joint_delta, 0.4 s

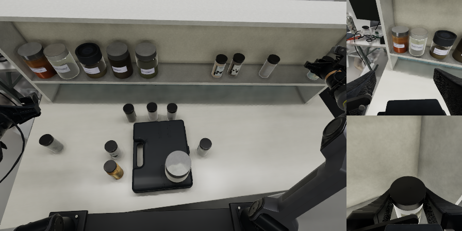R joints -43 122 -95 -84 -14 80, 513 -655 230, 86 -39 -33, -42 -91 -2, 42. L joints 15 52 -40 -4 17 4, 298 375 309, 88 22 -41, 25 -97 1, 97. Camera 14 -21 694, 51 -5 -86, -5 -100 3

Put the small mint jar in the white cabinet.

R513537462517528489458 L500500500500500500499
